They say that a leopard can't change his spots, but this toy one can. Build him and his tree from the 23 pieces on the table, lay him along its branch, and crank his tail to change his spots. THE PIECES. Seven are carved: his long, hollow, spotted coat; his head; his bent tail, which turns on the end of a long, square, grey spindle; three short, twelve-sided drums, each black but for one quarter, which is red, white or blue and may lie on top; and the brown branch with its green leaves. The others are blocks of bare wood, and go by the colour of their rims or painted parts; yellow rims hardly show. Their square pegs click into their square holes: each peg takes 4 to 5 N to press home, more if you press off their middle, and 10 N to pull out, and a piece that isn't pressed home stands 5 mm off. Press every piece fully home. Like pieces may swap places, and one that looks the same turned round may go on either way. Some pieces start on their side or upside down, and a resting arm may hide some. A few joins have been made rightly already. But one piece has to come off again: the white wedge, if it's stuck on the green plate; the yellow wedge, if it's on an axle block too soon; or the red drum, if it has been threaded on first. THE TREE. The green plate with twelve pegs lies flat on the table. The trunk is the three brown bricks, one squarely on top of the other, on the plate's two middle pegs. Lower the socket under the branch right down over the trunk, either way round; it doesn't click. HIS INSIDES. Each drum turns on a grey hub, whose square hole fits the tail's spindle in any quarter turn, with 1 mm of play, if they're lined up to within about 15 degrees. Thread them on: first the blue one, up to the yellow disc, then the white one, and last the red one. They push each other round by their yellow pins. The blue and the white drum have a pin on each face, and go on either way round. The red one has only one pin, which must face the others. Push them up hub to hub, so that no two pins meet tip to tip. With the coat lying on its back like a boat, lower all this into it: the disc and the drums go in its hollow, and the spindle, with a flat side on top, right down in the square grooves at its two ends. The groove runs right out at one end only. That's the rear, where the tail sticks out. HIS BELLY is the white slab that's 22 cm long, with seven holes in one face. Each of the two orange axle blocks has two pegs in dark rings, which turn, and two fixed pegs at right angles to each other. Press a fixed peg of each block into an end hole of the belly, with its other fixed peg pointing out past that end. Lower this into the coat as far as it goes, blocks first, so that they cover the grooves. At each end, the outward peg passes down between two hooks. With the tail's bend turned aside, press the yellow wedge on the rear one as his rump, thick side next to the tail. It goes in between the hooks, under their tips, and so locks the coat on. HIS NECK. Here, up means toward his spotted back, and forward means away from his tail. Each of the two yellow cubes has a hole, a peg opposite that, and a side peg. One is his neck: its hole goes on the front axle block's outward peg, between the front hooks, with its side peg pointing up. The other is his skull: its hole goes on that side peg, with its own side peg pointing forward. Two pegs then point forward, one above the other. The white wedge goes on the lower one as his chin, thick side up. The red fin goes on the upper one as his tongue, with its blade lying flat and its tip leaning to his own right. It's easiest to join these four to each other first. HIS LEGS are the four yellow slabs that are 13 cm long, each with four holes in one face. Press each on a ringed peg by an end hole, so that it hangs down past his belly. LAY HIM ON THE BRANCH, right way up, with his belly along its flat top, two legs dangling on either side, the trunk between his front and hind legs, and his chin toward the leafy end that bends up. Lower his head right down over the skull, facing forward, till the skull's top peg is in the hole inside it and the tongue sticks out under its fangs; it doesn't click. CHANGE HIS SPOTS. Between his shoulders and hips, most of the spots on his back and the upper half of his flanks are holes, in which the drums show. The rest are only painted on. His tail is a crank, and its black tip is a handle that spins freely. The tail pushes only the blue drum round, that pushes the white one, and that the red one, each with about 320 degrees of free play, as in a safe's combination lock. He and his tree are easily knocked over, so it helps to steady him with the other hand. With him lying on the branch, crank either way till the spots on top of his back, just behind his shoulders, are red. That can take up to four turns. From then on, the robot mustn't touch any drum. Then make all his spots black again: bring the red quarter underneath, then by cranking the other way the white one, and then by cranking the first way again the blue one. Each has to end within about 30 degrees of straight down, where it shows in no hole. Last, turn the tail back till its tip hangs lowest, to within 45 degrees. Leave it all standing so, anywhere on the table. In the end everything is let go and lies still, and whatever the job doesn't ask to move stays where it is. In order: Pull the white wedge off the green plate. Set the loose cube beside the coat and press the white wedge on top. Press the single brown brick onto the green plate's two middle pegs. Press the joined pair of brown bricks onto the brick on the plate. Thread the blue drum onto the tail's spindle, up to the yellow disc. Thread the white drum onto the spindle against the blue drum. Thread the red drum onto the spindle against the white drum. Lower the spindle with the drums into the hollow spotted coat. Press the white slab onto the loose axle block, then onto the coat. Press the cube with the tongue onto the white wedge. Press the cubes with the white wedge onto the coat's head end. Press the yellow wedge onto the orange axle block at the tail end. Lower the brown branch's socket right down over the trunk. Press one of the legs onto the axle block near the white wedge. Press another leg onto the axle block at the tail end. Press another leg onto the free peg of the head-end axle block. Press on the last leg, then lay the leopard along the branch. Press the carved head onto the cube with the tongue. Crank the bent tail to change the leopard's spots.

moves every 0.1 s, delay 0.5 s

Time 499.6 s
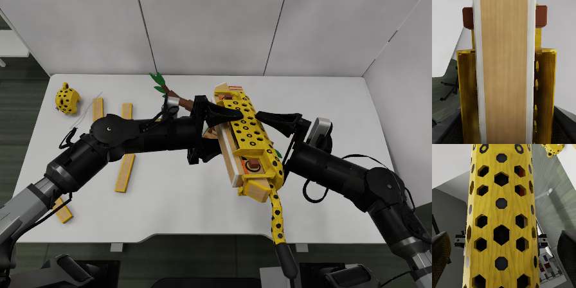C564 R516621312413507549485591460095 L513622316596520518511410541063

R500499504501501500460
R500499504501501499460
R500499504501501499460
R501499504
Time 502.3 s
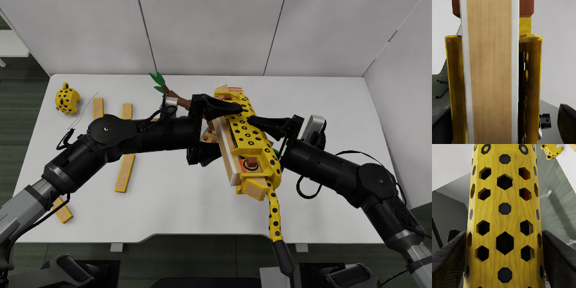C564 R514623315414509550486590459063 L512620316597518518509410543087

R500492498 L477506498500500504500
R500492498 L466511500500500508500
R501493499 L459519505501499511500
R501494499 L466522507501499511500
R501495499498500502490 L475534513502499514500
R500496500495500504490 L482543520503499517500
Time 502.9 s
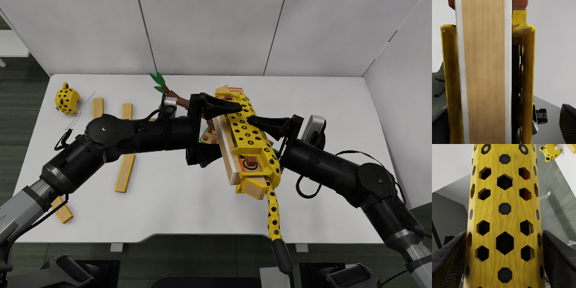C564 R514623315414509550486590459063 L511619315597517517508410544089

R501497500493500504490 L484546523503499519500
R501498501489501505490 L483549527504499520494
R502499502486501506490 L481549529504499521494
R502499503485501506490 L481546527505499520500
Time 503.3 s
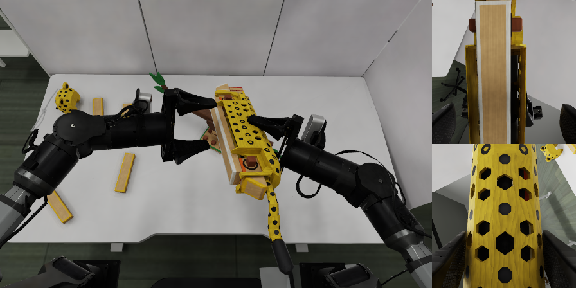C564 R514623315414509550486590460063 L500619317596522520512410543089

R502500504484501506490 L479546527505500520500
R501500503484501507490 L477546528505500520500
R501500503484501506490 L477544528505500520500
R502500503484502506490 L474544528505500520494
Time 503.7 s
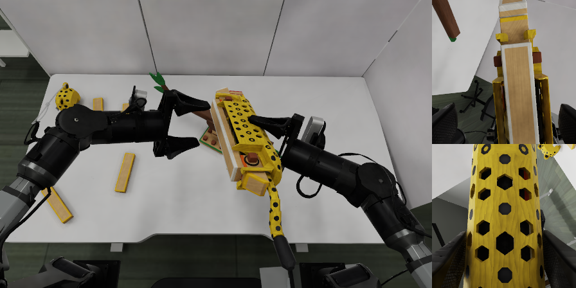C564 R514623315414510551483587454063 L496627322592534522523412541086

R502500503484502506490 L472544528505500521494
R502500503484502506490 L471543528504500520500
R502501503484503507490 L469543527504501521500
R502501503483503507490 L467543526504501521500
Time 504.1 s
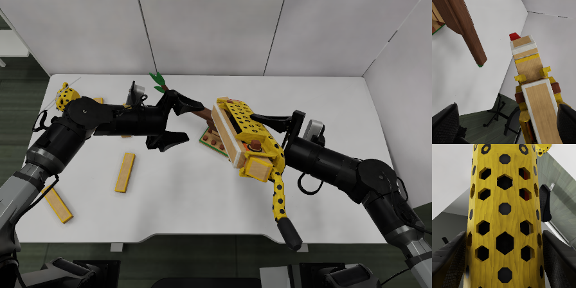C564 R515625317415514551476575439063 L490639331584549524539416537084

R503501504484503506490 L467542525504501520500
R503501505484503506490 L466541524504502520500
R503501504484504506490 L464541524503503521500
R503501504484504506490 L464539523503503520500
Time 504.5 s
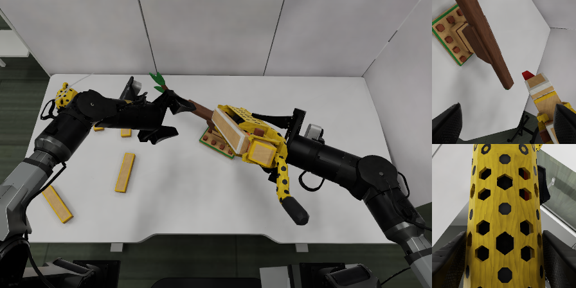C564 R516626318416518551470562428063 L483650338574562526553422533078

R504502504483504506490 L462539522503503520500
R504502505483504506490 L460539521503504521500
R504503505484504506490 L461537520502504521500
R504503506484505506490 L459536520502504521500
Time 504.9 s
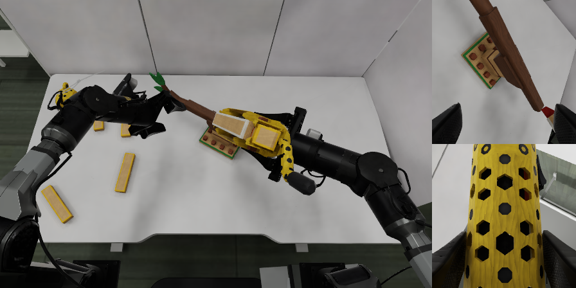C564 R517628319417521551463547420063 L475659345563573528566431530078

R504504506484505507490 L458536519501505520500
R504504506484506506490 L458535518501505520500
R504504506484506506490 L457535517501506520500
R504503506483506506490 L456534516501506520500
